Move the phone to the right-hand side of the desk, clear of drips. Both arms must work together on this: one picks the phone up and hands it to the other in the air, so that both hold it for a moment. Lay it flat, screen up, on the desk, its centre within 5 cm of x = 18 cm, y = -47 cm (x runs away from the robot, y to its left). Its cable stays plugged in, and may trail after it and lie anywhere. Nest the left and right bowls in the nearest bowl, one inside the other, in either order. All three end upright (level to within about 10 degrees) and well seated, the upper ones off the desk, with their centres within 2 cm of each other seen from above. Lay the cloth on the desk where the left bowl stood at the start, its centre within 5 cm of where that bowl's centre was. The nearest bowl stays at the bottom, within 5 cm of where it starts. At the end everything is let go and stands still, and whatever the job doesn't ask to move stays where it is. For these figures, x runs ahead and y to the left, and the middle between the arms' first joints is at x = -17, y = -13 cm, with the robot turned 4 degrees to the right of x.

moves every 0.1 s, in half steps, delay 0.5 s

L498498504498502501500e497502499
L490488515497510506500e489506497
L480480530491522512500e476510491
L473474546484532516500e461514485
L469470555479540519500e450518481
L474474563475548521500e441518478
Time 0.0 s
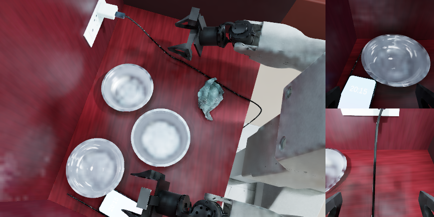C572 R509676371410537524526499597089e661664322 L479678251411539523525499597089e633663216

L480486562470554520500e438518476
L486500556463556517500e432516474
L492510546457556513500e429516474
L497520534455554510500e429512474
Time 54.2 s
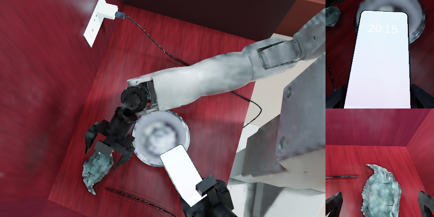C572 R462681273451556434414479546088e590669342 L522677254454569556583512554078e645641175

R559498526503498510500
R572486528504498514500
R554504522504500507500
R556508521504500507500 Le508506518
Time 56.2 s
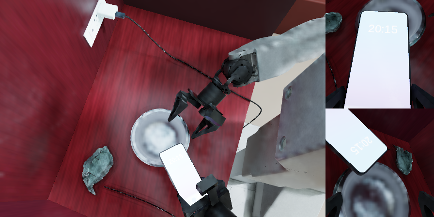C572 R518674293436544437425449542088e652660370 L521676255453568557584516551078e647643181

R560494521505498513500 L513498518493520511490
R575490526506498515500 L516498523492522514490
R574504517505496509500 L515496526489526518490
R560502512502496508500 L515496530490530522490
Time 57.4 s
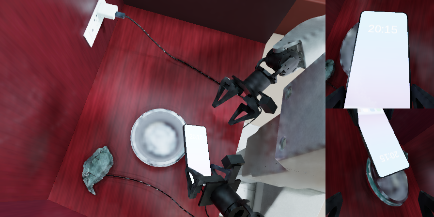C572 R544672302429534438435433537088e679637385 L528674269462562568587549504078e635639165

L505498513495514512490
Re494496513 L507498512494514510490
Re492496514 L504498511493514511490e467498482
L501498509495510507490e469496483
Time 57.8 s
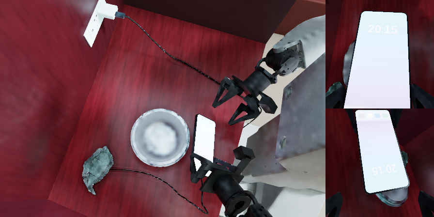C572 R544672302429534438435433537088e679637385 L530672274466562571578560485078e627639160

L501498509496510509490
L501498509496510509490
L501500506497506506490
hold
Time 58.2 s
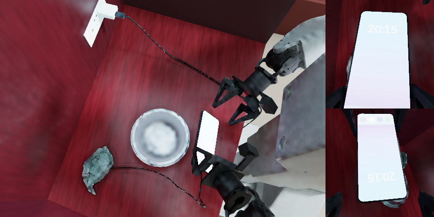C572 R544671302430533437436433536088e678637385 L531672277469561573572565476078e622639157

hold
hold
hold
hold
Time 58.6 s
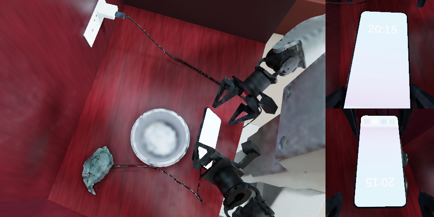C572 R544671302429533438436433537088e678637386 L532671279471561574567568471078e618639155

hold
hold
R496502498
R493504492
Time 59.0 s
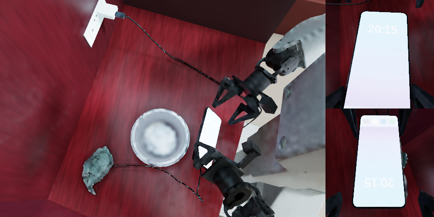C572 R544671302429533438436433537088e678637386 L532671279470561573567568470078e618639155

R483510487499500498500
R478514485
R480514489499500498500
R483510491
R486508492
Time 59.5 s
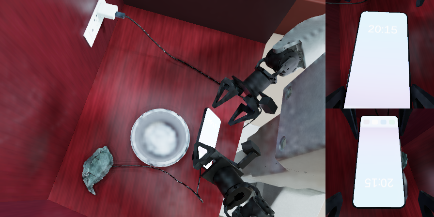C572 R544671301429533437436433537088e677638386 L532671279470561573567568470078e618639155

R485510490
R486508492
R490508494
R492508493
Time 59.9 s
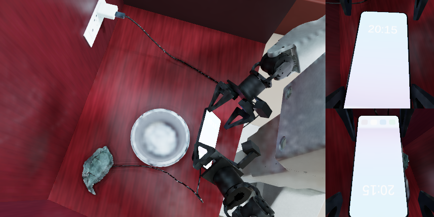C572 R540673299430533437435433537088e674642383 L532671279470561573567568470078e618639155

R492510493
R493506495
R495502499
R499502498500498500460
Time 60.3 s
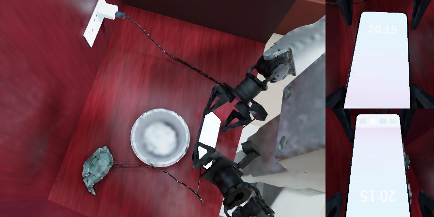C572 R538674298430533437435434537088e672644382 L532671279470561573567568470078e618639155

R499502498500498500460
R498502501500500500460
R500502500500500500460
R500502500500500500460
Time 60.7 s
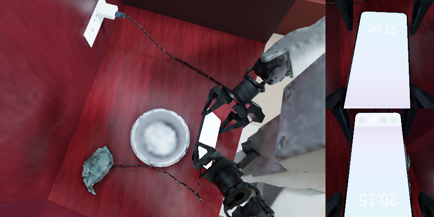C572 R537675297430533437435434537088e672645381 L532671279470561573567568470078e618639155

hold
hold
hold
hold
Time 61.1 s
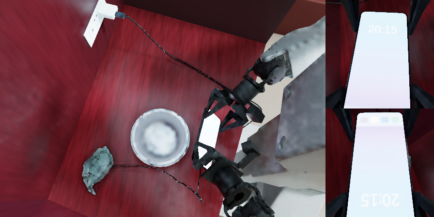C572 R537676297430534437435434537076e671646381 L532671279470561573567568470078e618639155

L503500501500502500514
L503500501500502500513
L501500502500500500512
R499496498
R500488496
R501490497
R499494498
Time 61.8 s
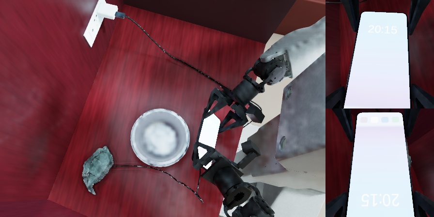C572 R537677297431535437434434536076e671646380 L532671279471561574566569470087e618639155

L502496492
L504488484
R501500506496504498490 L509476472
R502500515495510496490 L517470465
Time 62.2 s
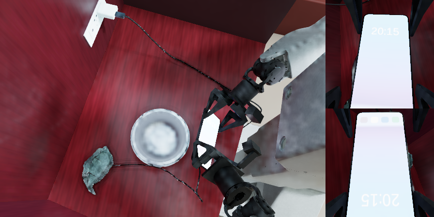C572 R537677297431535437434434536076e671646380 L532671279470561573567568470089e618639155

R503500533493520492490 L517474469
R506504543489528488490 L518482478e500460468
R508504551485532486490 L510492490e491474477
R511508551484532484490 L504498495
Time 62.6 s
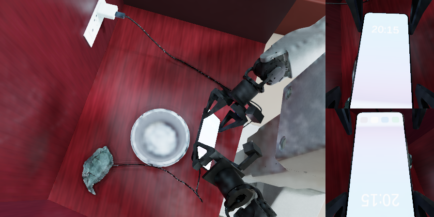C572 R537676297430534437434435537076e673645380 L532669277469561573567568471089e619636153

R511506551486532483490
R509504552487534485490
R508502551485534486490
R508504551485534486490e531486470 Le488492491
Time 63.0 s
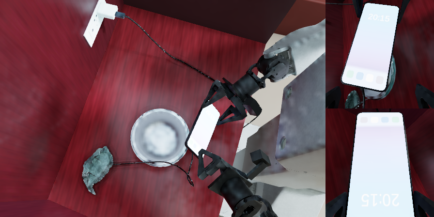C572 R536676306422534448439442553076e678643377 L534665272470561573567568470089e620630149

R509506552484532484490e525486476 Le486492487
R509504552487530485490
R505500557488532486490
R507502549485534486490
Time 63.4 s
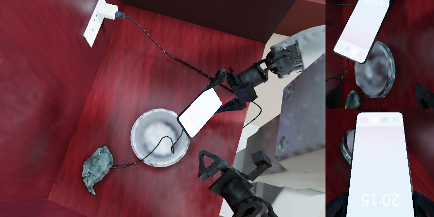C572 R537676317415537463449454572076e686639371 L534665272470561573566568470089e619628147

R508502551483534487490
R509504555485534486490e515500454 Le485492490
R514504561485532486490e514496460 Le483490487
R519504565485530486490
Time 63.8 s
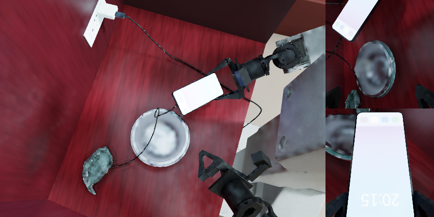C572 R538676329412543479463466587076e691638363 L534665272470561573566568470089e618628146

R513502543493520492490
R518506536491518492490
R523508547487520489490
R519502554493520492490 Le484490488
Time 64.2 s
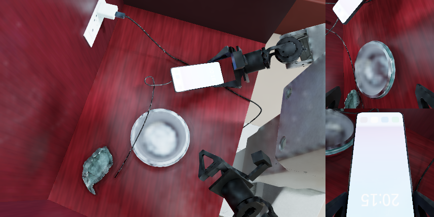C572 R540677340414550495482480596076e695638353 L535665272470561573567568470089e617627145

R520504546491520492490 Le481490488
R523506547485522490490
R517504550492520491490
R518504547491520492490
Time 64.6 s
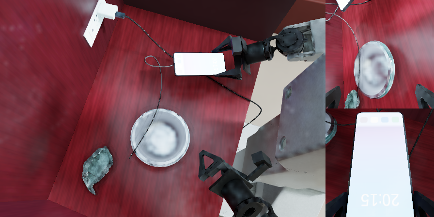C572 R543678351417556505497487599076e696637346 L534665272470561573567568470089e615626144

R519506549485522490490e480522442
R513500550492520493490e481522446 Le481490488
R510516541493518495490 Le479488487
R510532538489516493490
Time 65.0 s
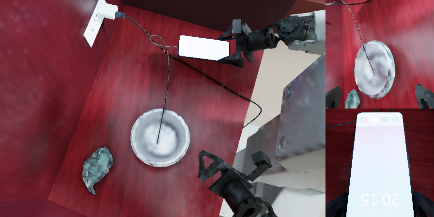C572 R548679363422561516513492599076e697638338 L534665272470562573567568470089e613625143

R511558540493514492490
R504572523498508497490
R500570504
R499560503 Le480488489
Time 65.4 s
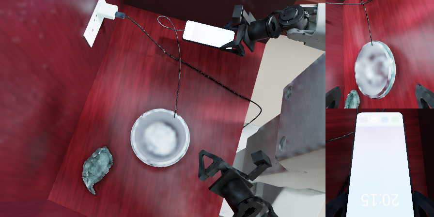C572 R551680371428566520526499597076e694641330 L535665272470561573567568470089e613625142

R499548505e487512489 Le476486486
R495540503e485512486
R495532499
R496526500
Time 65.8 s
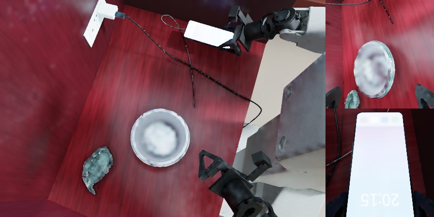C572 R553692377432570523533501594076e691644326 L534665272470562573567568470089e610624141

R496520500
R496518500 Le479488487
R495516499e489508488 Le476484486
R495516499e488508484
